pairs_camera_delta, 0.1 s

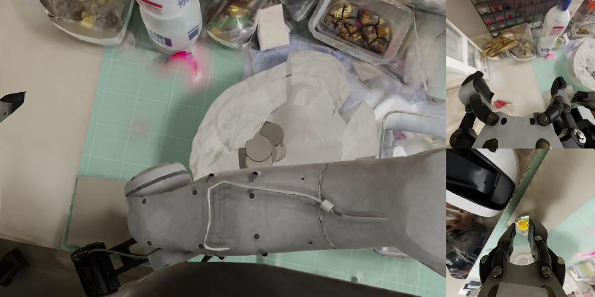R -87 125 1006, -13 22 97, -41 -90 15, 25. L -290 -91 826, 35 -64 68, 90 42 -7, 120. Camera 1030, 0 -18 -98

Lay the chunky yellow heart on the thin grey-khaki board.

R: position x=+0 y=+0 z=+0 rotation rx=-0.1 ry=+0.0 rz=+0.0 grip=+13
